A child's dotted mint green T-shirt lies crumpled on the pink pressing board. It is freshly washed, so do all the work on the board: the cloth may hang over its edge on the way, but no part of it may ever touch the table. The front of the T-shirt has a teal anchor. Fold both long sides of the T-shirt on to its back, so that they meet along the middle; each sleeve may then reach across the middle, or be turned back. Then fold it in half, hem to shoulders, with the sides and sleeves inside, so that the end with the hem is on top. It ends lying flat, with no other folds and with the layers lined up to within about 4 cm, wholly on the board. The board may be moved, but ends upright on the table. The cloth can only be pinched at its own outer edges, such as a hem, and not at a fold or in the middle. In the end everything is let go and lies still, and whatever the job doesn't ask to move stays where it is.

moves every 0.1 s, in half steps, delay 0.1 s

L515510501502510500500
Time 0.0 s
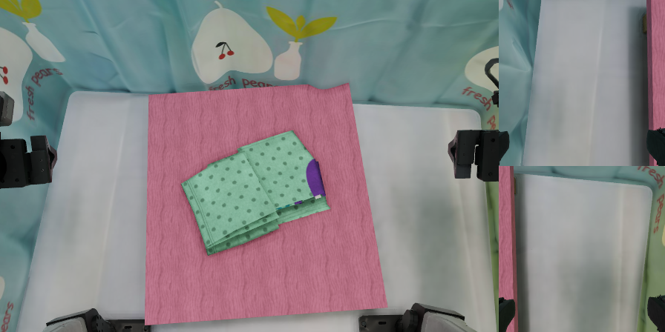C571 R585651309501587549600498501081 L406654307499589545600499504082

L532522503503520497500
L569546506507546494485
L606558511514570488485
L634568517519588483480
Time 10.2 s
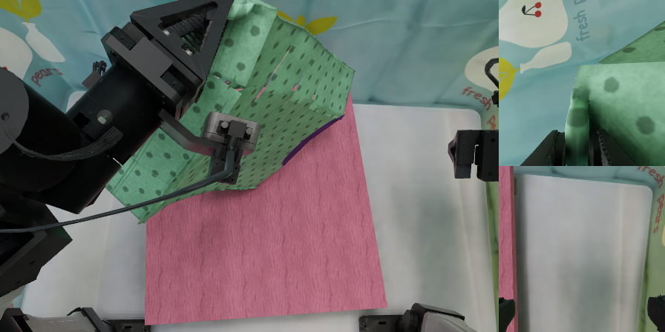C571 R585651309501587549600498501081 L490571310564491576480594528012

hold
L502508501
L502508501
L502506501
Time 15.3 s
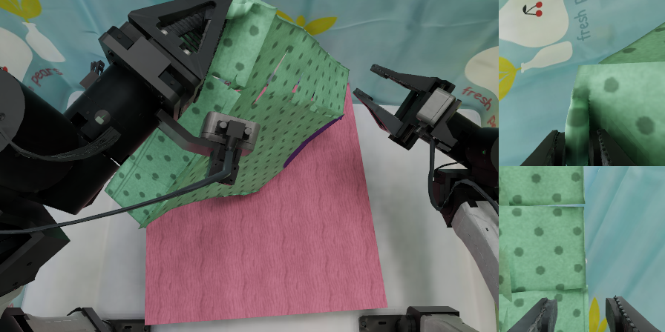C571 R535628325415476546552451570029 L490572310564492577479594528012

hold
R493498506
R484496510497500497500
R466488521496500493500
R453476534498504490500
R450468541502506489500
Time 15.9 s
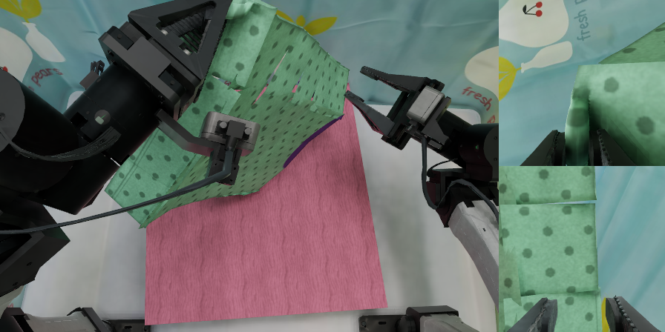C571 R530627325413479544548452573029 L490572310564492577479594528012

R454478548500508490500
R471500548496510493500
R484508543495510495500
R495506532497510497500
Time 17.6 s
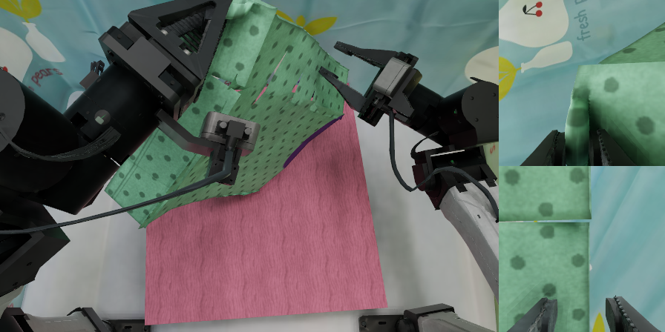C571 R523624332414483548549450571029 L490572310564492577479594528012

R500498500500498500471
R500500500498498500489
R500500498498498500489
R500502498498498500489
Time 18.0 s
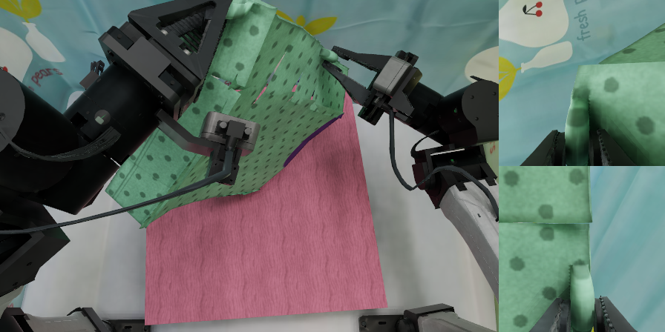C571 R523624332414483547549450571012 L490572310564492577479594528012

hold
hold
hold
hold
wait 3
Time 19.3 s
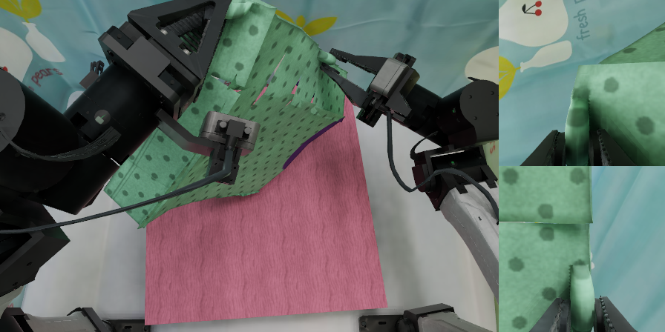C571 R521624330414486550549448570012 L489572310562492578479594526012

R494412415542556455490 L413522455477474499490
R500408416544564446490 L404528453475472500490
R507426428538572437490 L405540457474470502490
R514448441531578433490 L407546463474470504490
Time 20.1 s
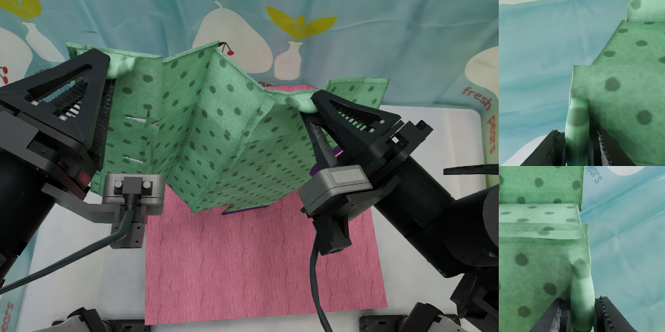C571 R510592294438494578534408520012 L463574295542504591482598504012

R560502434509568453490 L459550432483492504490
R565506422506560466490 L471546425487498505490
R568514432505552476490 L476556436488498503490
R565520447502546483490 L478566454486492503490
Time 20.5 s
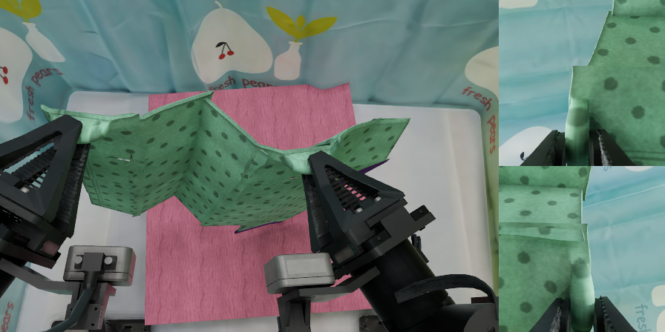C571 R510593277452502588518402512012 L461578280549508587485599499012

R555542489499538486490 L479594489484484502490
R541562517494526485490 L478608512485480499490
R528576547488514486490 L482620537483480496490
R519586559484504485490 L485606547480484486490
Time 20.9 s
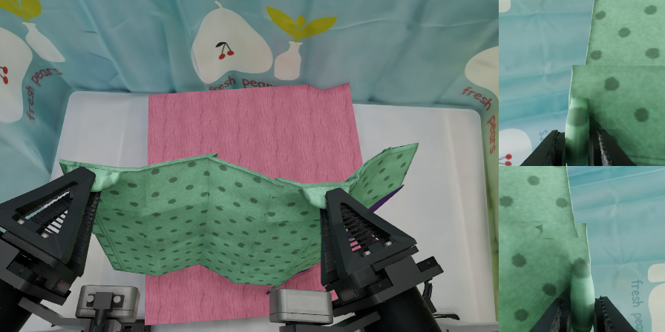C571 R515601277464507593511401511012 L458595280542517589482598490012

R508586568479496489490 L493596555476490479490
R496586569475488490490 L509596553476498477490
R488586569469482493490 L521600554472504480490
R481588566468480493490 L530604555469508483490
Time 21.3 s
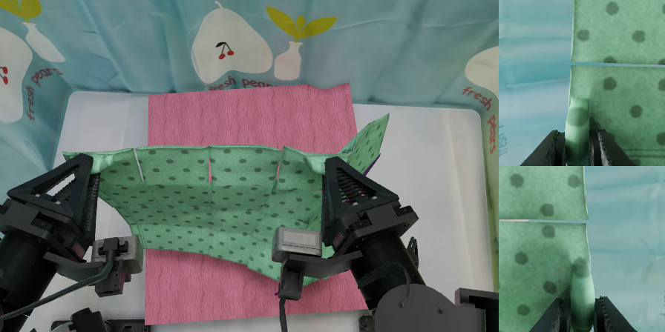C571 R518614291469520593504403523012 L452611290532524592494597477012

R477590565464478494490 L526600557465510484490
R470596565460478495490 L522600556463510484490
R469600567458480496490 L523602560461510485490
R470604565458480496490 L524610564458510488490
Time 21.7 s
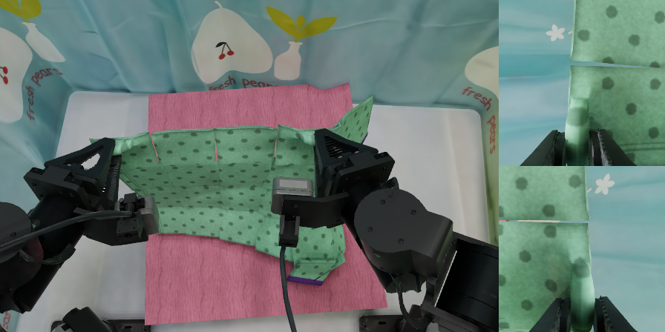C571 R517627305466539586500409541012 L452626301531537588502592461012

R472602564458482498490 L523612569456512490490
R474598564461484499490 L521610569457512492490
R476592561463488501490 L518608566459512491490
R475582560466488504490 L517600560463512492490
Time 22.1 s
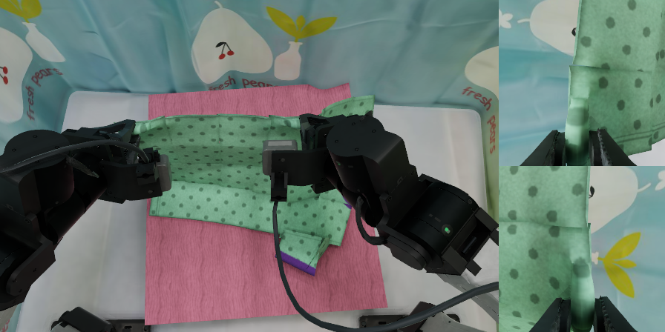C571 R515645318467559574496421561012 L452642316531555578505581441012

R480554544475490506490 L514580542471512493490
R483528531483492506490 L513564528476512495490
R486502512494492508490 L512542507485510496490
R490490502499494506490 L510528498489510498490
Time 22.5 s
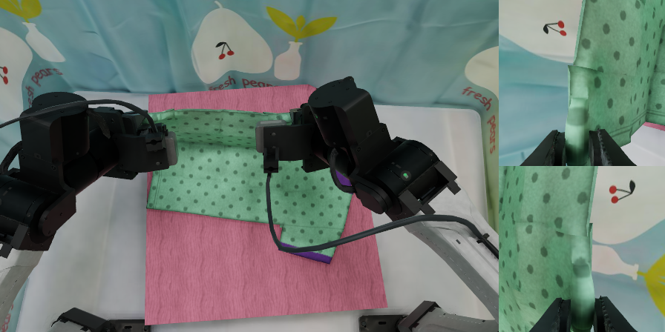C571 R513655325465568565495430571012 L453651323534562571507573432012

R496488499501496506490 L506520492494508499490
R498488500 L504520491494506499490
R499488502 L502520491492506502490
R500488502 L502522491492506502490
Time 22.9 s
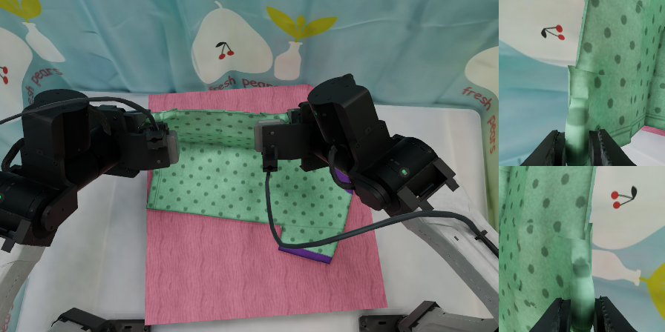C571 R512655324463568564495430571012 L454651323536561570507573432012

R500486502 L500522492492506502490
R498488500 L500520492492504502490
R498488500 L501516494495502503490
R498488500 L501510496
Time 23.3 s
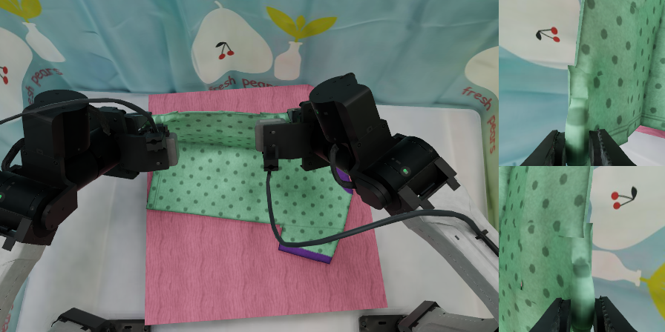C571 R513655324463568563495430572012 L454653322537563568505572431012

R500488500 L499508496
R500490500 L500506498
R500492500
R500494500
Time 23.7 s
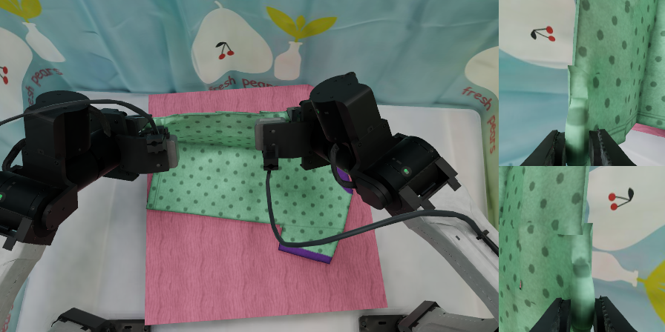C571 R512654325462567564495430571012 L454654322537564568504571430012

R502496500
hold
hold
hold
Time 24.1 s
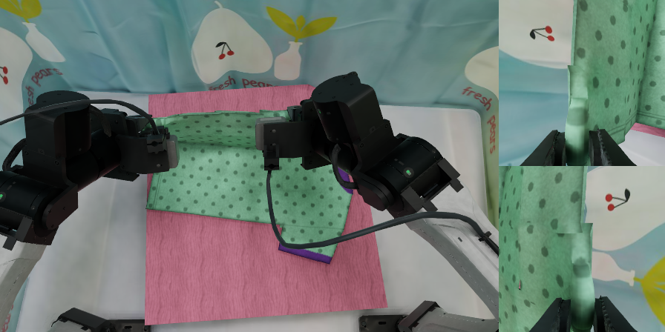C571 R512653325462566565496429570012 L454654322537564567504571430012

R500504500
R500504500
R500504500
R500504500
R500504500
R501510506498502499490 L501506512498502500490
R501516512498506499490 L504512524498506499490
R503532528493514498490 L511526555494514499490
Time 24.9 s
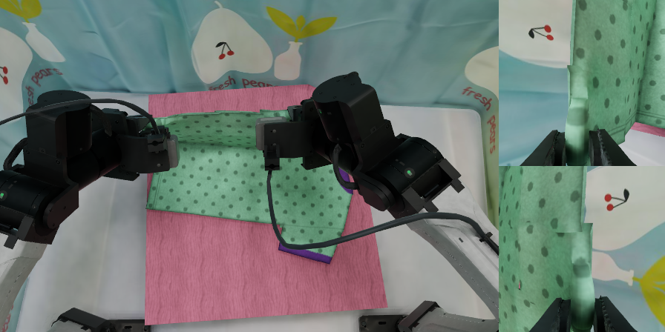C571 R513653325462566565496429570012 L454656323536566566503570429012

R504548542489520498490 L513528579493522498490
R507566556485528497490 L520526600495528495490
R509570562484532500490 L527520604498534492490
R509574555490530500490 L530526588506532490490
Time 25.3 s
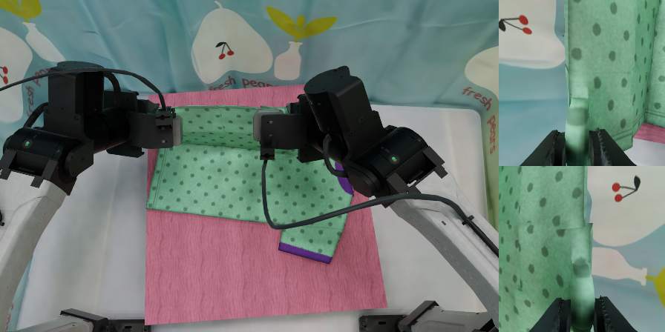C571 R513661331468571563501434575012 L454667337540573556497562421012

R507580548499526502490 L529536569512530491490
R505602519510520500490 L521556528522522490490
R502626500517514496490 L515574503531516490490
R500622482524510496490 L508584482535512491490
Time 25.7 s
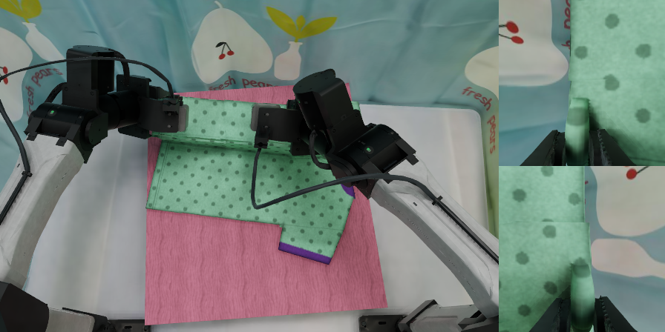C571 R515678334475571566506434575012 L456683342546572552490562422012

R490590478533508502490 L506552484547508489490
R490544492534508506490 L511500503551506488490
R493518504531508509490 L513472518546506487490
R495492514525508508490 L515450527538506489490
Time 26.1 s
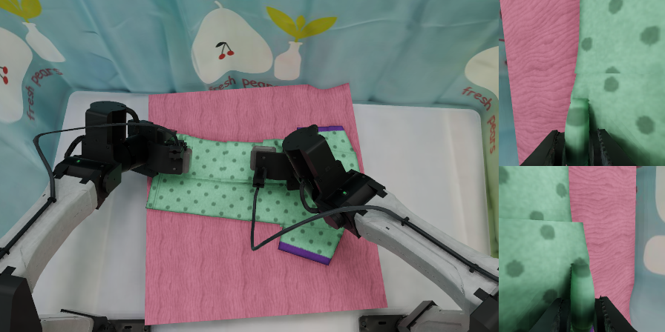C571 R514693329476565572504427568012 L455698337547566558490569429012

R498488511518506506490 L513454519527506491490
R501490506511506502490 L512454514521506493490
R504498501506504501490 L510460508515506494490
R505504497 L509466504513506493490
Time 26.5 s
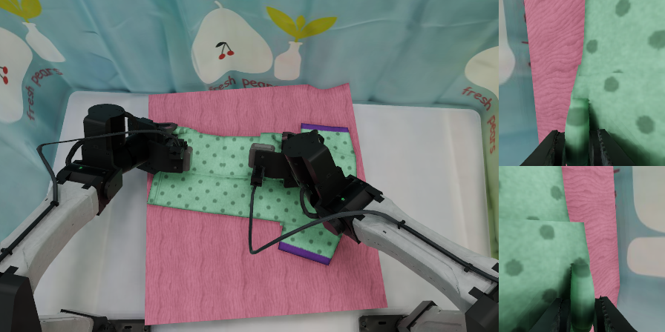C571 R513691331475559577508423563012 L455697339548561563490575434012

R505506495 L509468502511506493490
R505506495 L509472502509504496490
R503504495 L504482501505502497490
R503502497 L502492501
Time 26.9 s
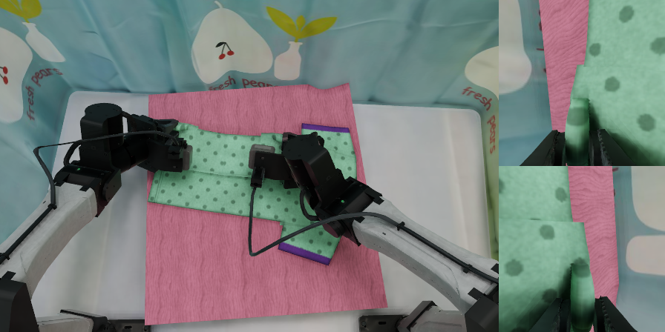C571 R513692331477559577508422562012 L456693339551557564491578438012

hold
hold
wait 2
R499494496502502500490 L498492499502500500490
R498484492506502499490 L499482496506500499490
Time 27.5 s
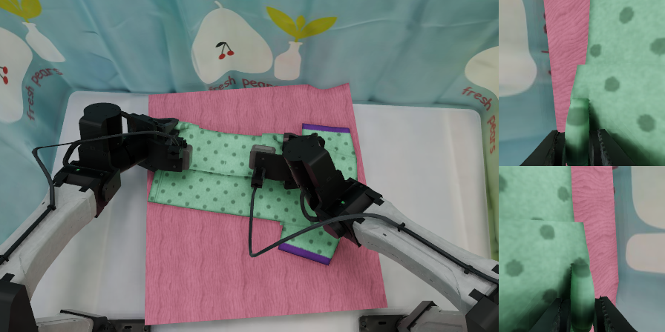C571 R514692330477559578508422562012 L457692339551557564491578438012

R496458484514504497490 L498456490514502499490
R499438478520504497490 L496436484522504497490
R502420481530506495490 L497420486532504494490
R507416488535508491490 L498414490538504495490
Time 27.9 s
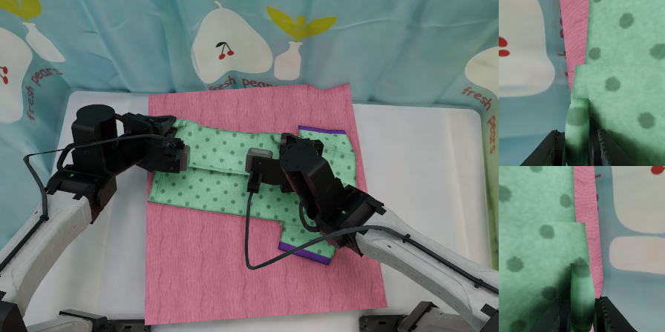C571 R512683327477551583509416554012 L457683337553549569492584447012

R510418508549508488490 L500416508548504493490
R512418526558506486490 L502416524558502492490
R514424548568506483490 L505426546566500490490
R513422563575504486490 L506430560573500488490
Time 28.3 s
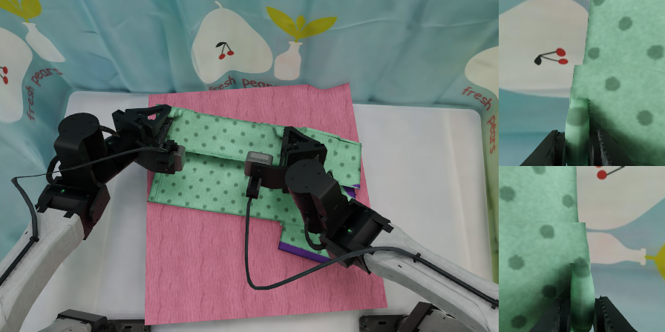C571 R513673327481530593504405532012 L457672339556528578495595469012

R509442580573502488490 L509454578573498488490
R514466589569502489490 L511478586569498489490
R508494576552500494490 L508502574551498492490
R502508557538496497490 L504512559539498492490
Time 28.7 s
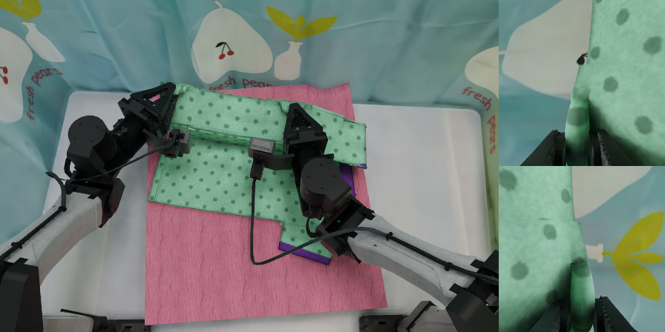C571 R516673341486505599497400504012 L460674351558505581499600495012

R493520520510494506490 L498512525514496499490
R490536494486494510490 L493522504490496502490
R487562470451494512490 L488544476455496509490
R487580454425496514490 L484566459427496514490
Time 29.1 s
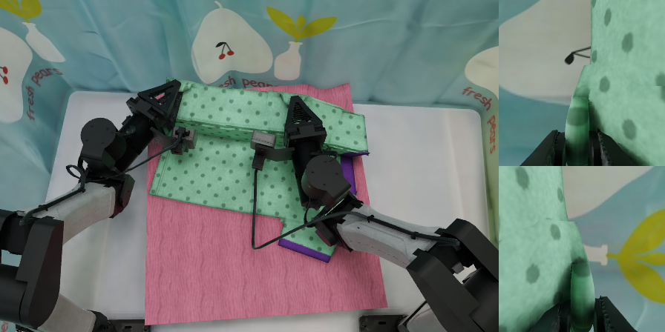C571 R516676342485505599500400505012 L460678353558505581499600494012

R487588446407496516490 L483582448410496518490
R487594448399498516490 L483600448398496519490
R492594459410500512490 L486602458408496518490
R498596459421500507490 L486598458419496515490
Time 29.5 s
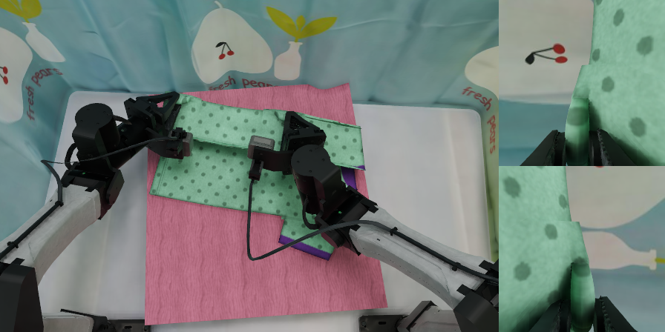C571 R513682336480539590509409541012 L459683347557537573492591459012

R504578466445500501490 L487578464443496512490
R505552478463500501490 L490552476463496507490
R502530491480500501490 L491532488479496505490
R498514500488500503490 L493520498486496503490
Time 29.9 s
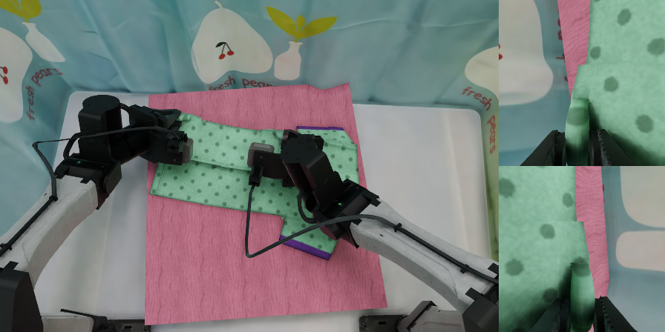C571 R514691331480557580509420559012 L458691342555554564489580441012

R495504505493500504490 L495510503492496502490
R496502507495500503490 L495506505494496501490
R496502507 L495506505
R497506503 L495510505
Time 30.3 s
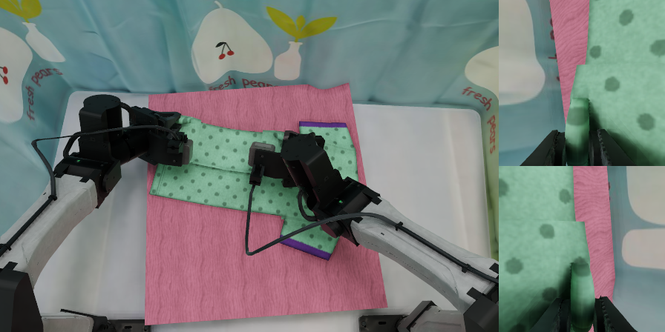C571 R514691332479558579510421561012 L458691342554556563489579440012

R498510500 L497512503
R500506500 L497508503
hold
hold
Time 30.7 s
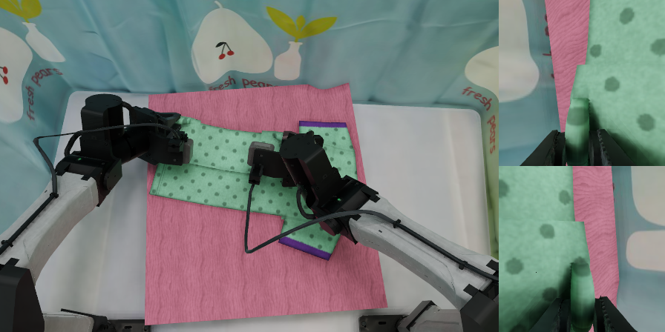C571 R514692332479559578510422562012 L457693343553557562489578438012

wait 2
R500484500504500499490 L499484496504500499490
R499470496 L496470493506498499490
R496432491510496498490 L494430483512496499490
R494396485516492498490 L489392472518494498490
R499364478522490499490 L491358463524492496490
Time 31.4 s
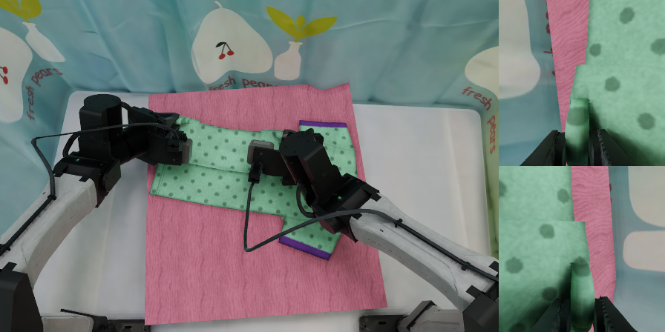C571 R513687332479558578509421561012 L456688341552556564490579439012

R499350471526490498490 L492346459526492498490
R504356464525492494490 L496354451522494499490
R509368459523492492490 L499368447517494502490
R516378457520494491490 L506376441515496503490
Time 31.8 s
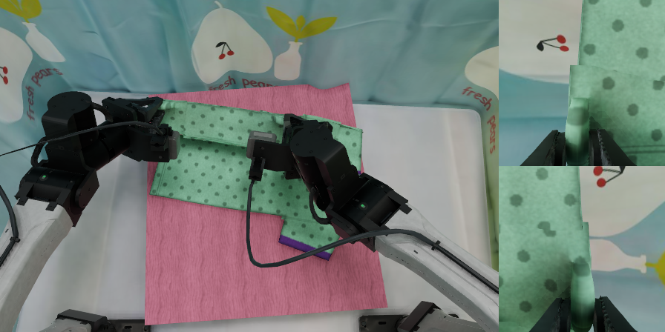C571 R512663328473546584509414550012 L454662336549544575494588452012

R518378456521496493490 L506378441515494503490
R518376455521496495490 L503378437515494504490
R517376453524496496490 L501378438515494504490
R519380450524496498490 L500380434516494506490
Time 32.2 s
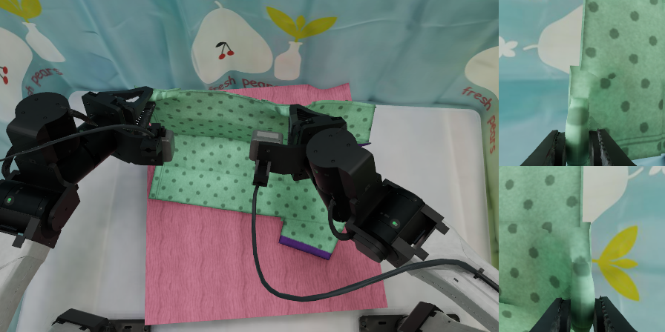C571 R513644322470537588508409541012 L456641329547537580494592461012

R520384448525496500490 L501382430516492508490
R520386446525496502490 L500384426519492512490
R522386445525498502490 L497384427519492512490
R522386445526498504490 L493386428520490514490
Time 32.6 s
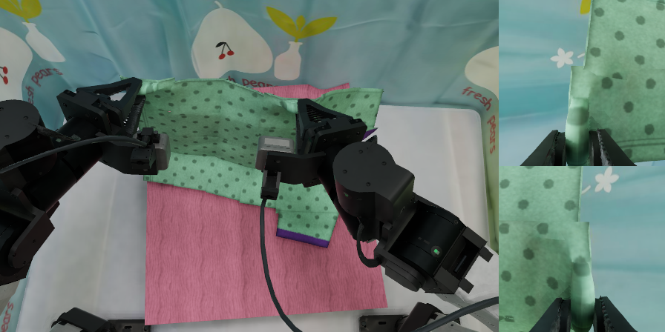C571 R514627315466527590510406531012 L458620319545529585493595471012

R522386445526498506490 L491388430520490516490
R525388440524500506490 L493394428519492518490
R525390434524502506490 L491402430517490519490
R527394425522504507490 L493414428513490519490
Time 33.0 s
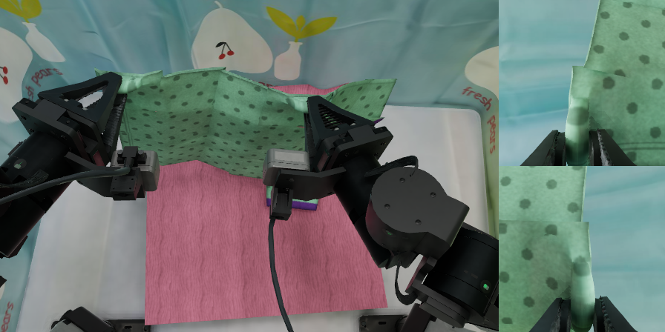C571 R514610306462514591514403521012 L459597306544519588490598484012

R531398423522506507490 L492420424513490519490
R535414413517510504490 L486436419511490518490
R539428408515514503490 L482454416511490518490
R541456397510518498490 L479486413510490516490
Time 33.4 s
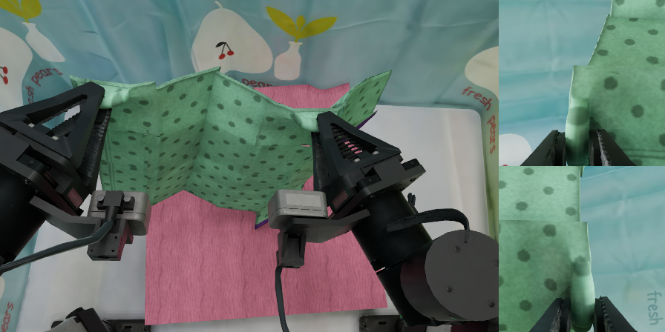C571 R513595290458504590518402512012 L463581290547512587487599493012

R548480392507524494490 L476510411510490514490
R551512412502528491490 L469542431502484508490
R553534438500530490490 L458560455496478499490
R549564482495530487490 L453590491490470492490
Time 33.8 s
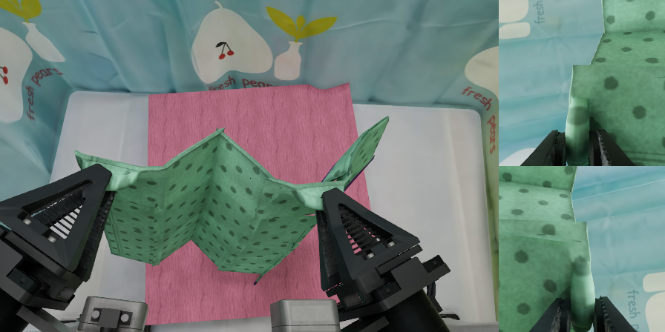C571 R514595271458503591515402511012 L465585274553514584481598495012

R538586505492522485490 L459612510486472485490
R527604524487512482490 L466626521483476480490
R523612534485504481490 L475620523478480468490
R513614544477496481490 L485610530475482463490
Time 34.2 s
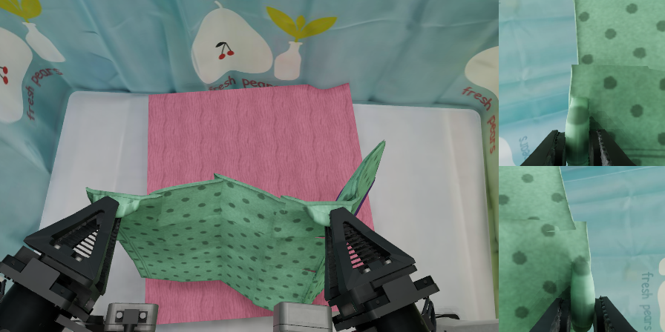C571 R517608274467512594507401515012 L459607276542521589481597486012

R504610550472490486490 L496608536471488464490
R495604563467486492490 L506604548468492469490
R484602568466482494490 L516600556466500471490
R473596576467478498490 L524588564467506475490
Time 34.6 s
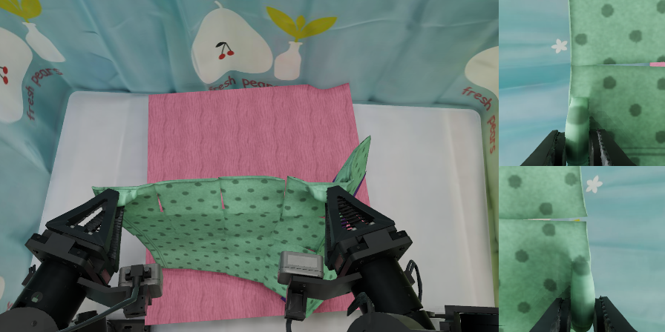C571 R520626286470530591501405531012 L454627285530531590496595468012

R468590580469476499490 L527580568470512478490
R467586586471476499490 L531572575473516484490
R464582589473476500490 L531574583477518489490
R463580593475478500490 L531572593478520493490
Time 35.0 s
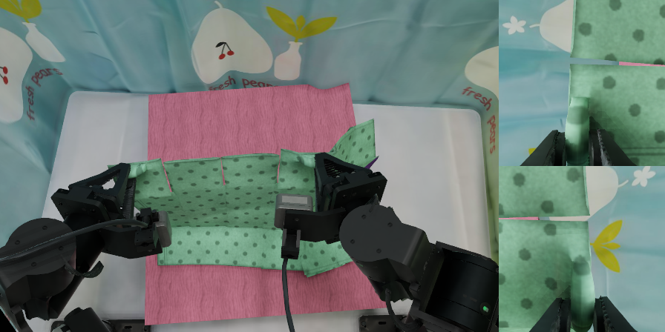C571 R519640303468546583500412548012 L452640300528545585506587452012

R463578593475480500490 L528570600480522493490
R463572593478484501490 L527562604482524492490
R465566595480486503490 L526564605484524492490
R465556595481488505490 L525560601486524491490
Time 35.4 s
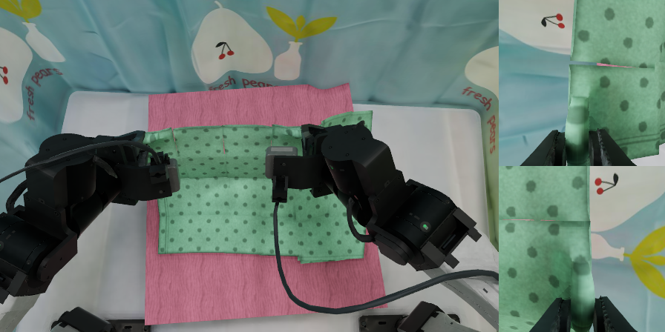C571 R517656320469561573497422563012 L452657319529560574506577436012

R468550596483490506490 L523552602487522491490
R469556594481490507490 L521548602489522490490
R472566589479492505490 L520550600487520491490
R474578580477494506490 L518562592484518492490
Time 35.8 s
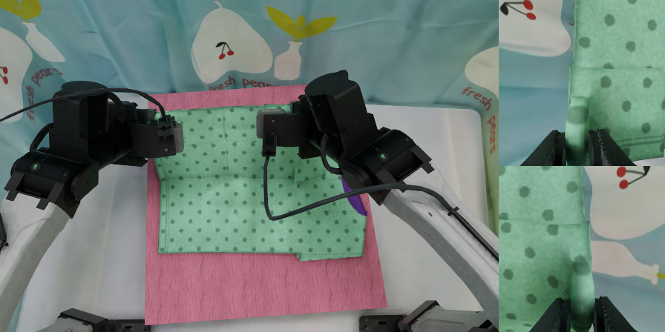C571 R514668338469570564499432573012 L452670336533570564505566425012

R475584574472494505490 L517572586480518493490
R478592563470494505490 L514582575478516493490
R481594556470494503490 L513586563476514494490
R485580532474494502490 L513570538480512495490
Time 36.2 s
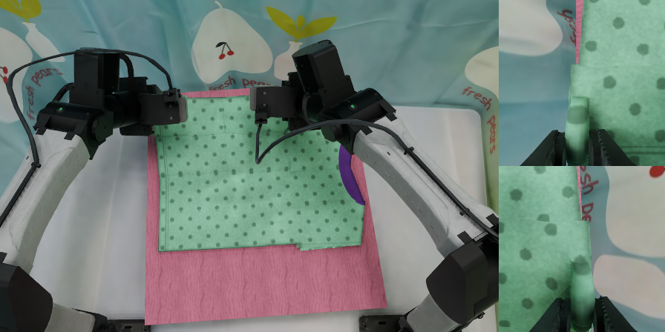C571 R512683352468578554500443582012 L452685351536577552504555416012

R487562515478494501490 L513552519485512496490
R489532498486494503490 L513522503493510496490
R492512492492494502490 L512504497497510497490
R493504489494496501490 L511498493499510496490
